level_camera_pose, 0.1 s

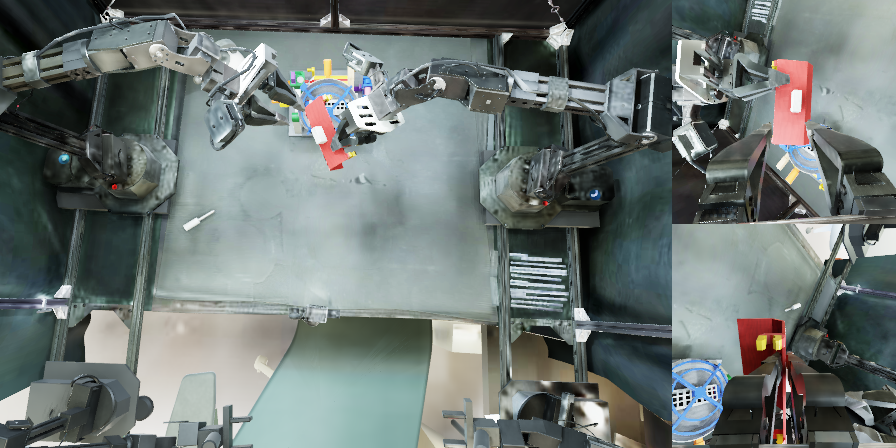R 5 728 283, -69 69 -20, -61 -71 -35, 2. L -72 669 317, 72 66 -19, -68 65 -33, 31. Camera 1016, 0 98 18, 100 0 0
R501682321431569480439429465002 L482667329572566481432565467031

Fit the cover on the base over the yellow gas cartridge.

R501681320429567479441427466000 L483672329570569482429565473030
